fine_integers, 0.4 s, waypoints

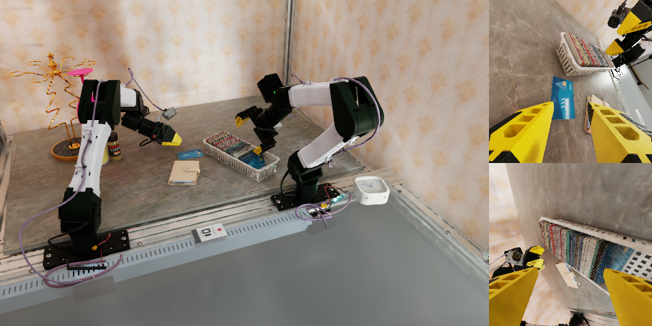R 233 -212 103, 54 38 -75, -68 -34 -65, 90. L 380 -7 50, -37 -82 -44, -81 5 58, 47. Camera -795 183 694, 79 -29 -53, -35 -94 0
23315,-21220,10264,-21168,12534,-3789,9035,37974,-742,5045,16274,-12236,2842,4730

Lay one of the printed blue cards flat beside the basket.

23294,-21224,10246,-21166,12530,-3793,9006,37986,-817,7357,17179,-12933,3015,5706
